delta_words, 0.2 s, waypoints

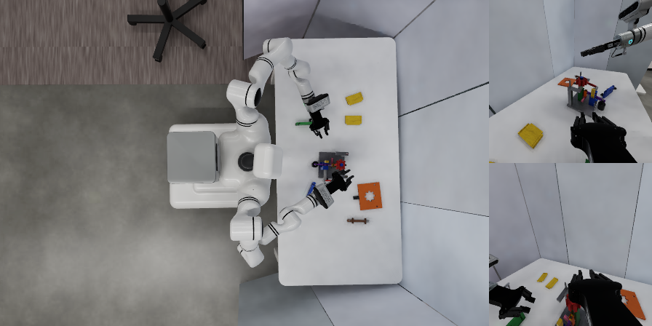R 446 1778 4, 81 27 52, 52 8 -85, 22. L 363 1905 188, 42 47 -78, -88 0 -47, 19. Camera 2007, 0 100 3, 100 0 0

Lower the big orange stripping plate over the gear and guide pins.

R right 13 down 14 near 37 tipnear 5 cw 6 tipleft 10 L right 0 close 1
